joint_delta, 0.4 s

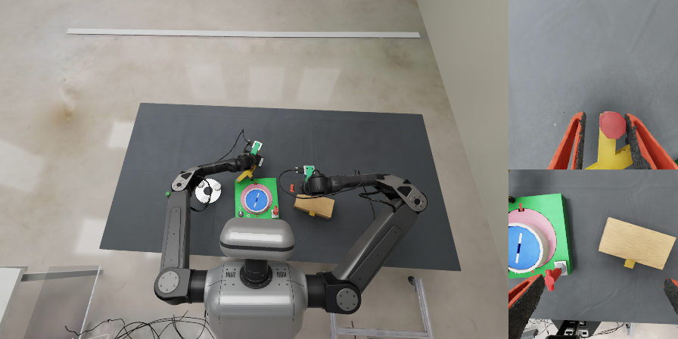R joints 58 138 -42 1 -91 98, 356 -190 297, 25 -1 -97, -2 -100 0, 97. L joints -25 170 -96 45 63 -59, 592 16 106, 53 -23 -82, -40 -91 0, 32. Camera 78 5 1225, 37 1 -93, 3 -100 0

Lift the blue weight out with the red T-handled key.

L479493517484511496501
